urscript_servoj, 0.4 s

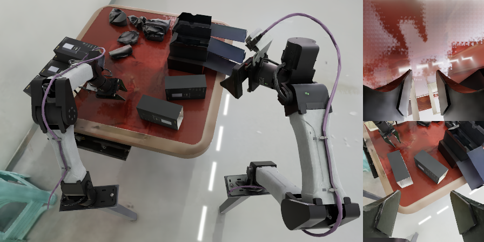R joints -2 54 70 -41 -41 -17, 261 -216 351, 70 64 -32, 67 -74 -1, 87. L joints -5 124 91 -44 11 -81, 446 204 42, 21 -20 -96, 94 -23 25, 41. Camera -166 -35 861, 48 -2 -88, -8 -100 -2
servoj([-0.0385, 0.9410, 1.2177, -0.7196, -0.7242, -0.2990]) # right
rq_move(0) # right
servoj([-0.0905, 2.1630, 1.5915, -0.7734, 0.1847, -1.4221]) # left
rq_move(136) # left

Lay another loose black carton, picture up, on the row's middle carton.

servoj([-0.0704, 2.1813, 1.6716, -1.0933, 0.3767, -1.2501]) # left
rq_move(139) # left
